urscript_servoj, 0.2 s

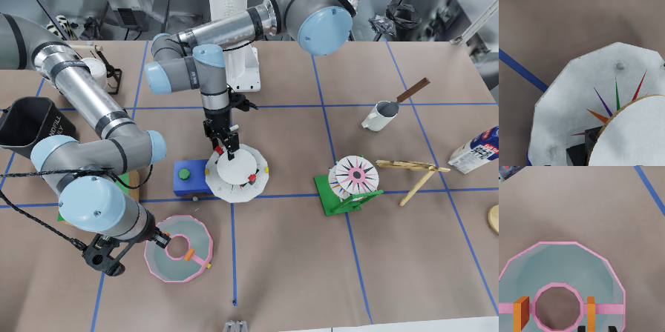R joints 56 -32 57 -85 125 76, 740 -213 162, 0 0 -100, -55 -84 0, 24. L joints -22 -176 -39 79 79 -26, 481 -33 114, 44 6 -90, 67 64 37, 76. Camera 852 -1 823, -41 6 -91, 6 100 4
servoj([0.9844, -0.5653, 0.9874, -1.4916, 2.1874, 1.3283]) # right
rq_move(186) # right
servoj([-0.3904, -3.0760, -0.6877, 1.3754, 1.3838, -0.4473]) # left
rq_move(33) # left

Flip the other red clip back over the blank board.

rq_move(184) # right
servoj([-0.4057, -3.0631, -0.7311, 1.4054, 1.3942, -0.4368]) # left
